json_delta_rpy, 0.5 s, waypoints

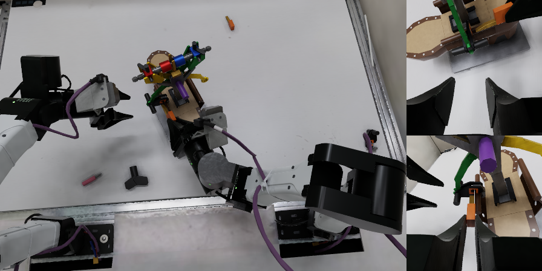R 246 29 144, 92 39 -1, 35 -84 -41, 11. L 291 139 146, 21 -87 -45, -97 -12 -21, 44. Camera -30 -28 804, 33 -1 -94, -7 -100 -1

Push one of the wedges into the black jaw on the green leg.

{"right": {"position": {"x": 3.4, "y": 1.0, "z": 1.5}, "rotation": {"roll": 0.0, "pitch": 0.0, "yaw": -1.5}, "grip": 0.00}, "left": {"position": {"x": 0.1, "y": 0.2, "z": 0.7}, "rotation": {"roll": 0.1, "pitch": -0.2, "yaw": 0.1}}}
